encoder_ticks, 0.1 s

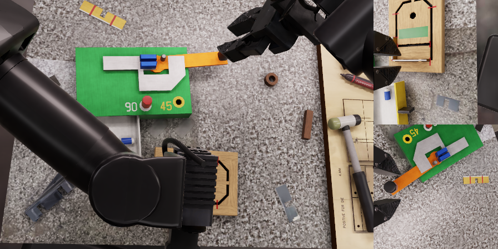R joints -86 -28 95 -81 -44 49 42, 532 -43 124, 5 34 -94, 99 -17 0, 40. L joints -71 21 -111 -123 -46 36 -88, 287 -17 66, 24 7 -97, -27 96 0, 17. Camera 142 55 866, 28 -9 -96, 30 -94 18
1066,1734,3128,1128,1543,2607,2529,40,1245,2285,785,653,1521,2460,1046,17

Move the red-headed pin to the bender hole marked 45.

1066,1734,3128,1128,1543,2607,2529,40,1203,2327,792,641,1549,2450,1060,32
